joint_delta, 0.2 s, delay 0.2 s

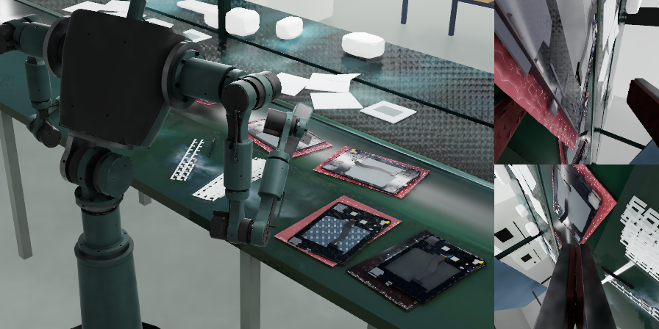R joints 111 -87 78 139 22 -72 -81, 518 -308 138, 72 50 -48, -61 11 -79, 0. L joints -119 -90 113 -115 -14 51 -81, 745 226 74, 74 -52 -42, 39 -17 91, 60. Base. Head 0 62. Camera -1296 -1280 1126, 75 46 -47, 52 -85 0

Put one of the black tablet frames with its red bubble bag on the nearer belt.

R537406551505500410779500 L450498526526536590478526 B500500500 E500500
